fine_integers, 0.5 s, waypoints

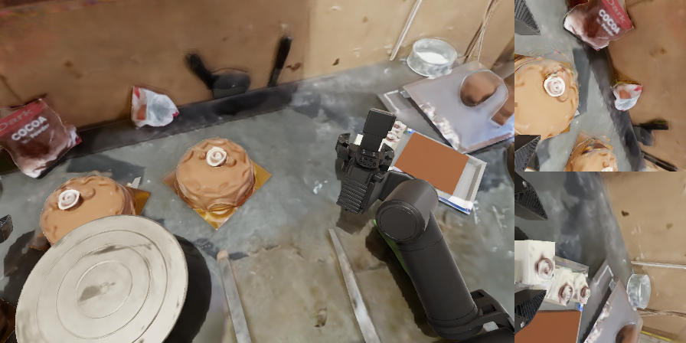R 602 -320 112, 75 -46 -47, -52 -85 -1, 81. L 477 447 218, 75 -31 -58, -37 -93 1, 108. Camera 148 30 709, 57 -9 -82, -16 -99 0
60164,-32013,11188,23903,-6771,14324,8118,47722,44676,21833,25997,-4838,13269,10800

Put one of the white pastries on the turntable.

61101,-32966,9159,23952,-6538,14418,7604,47722,44676,21833,25997,-4838,13269,10800
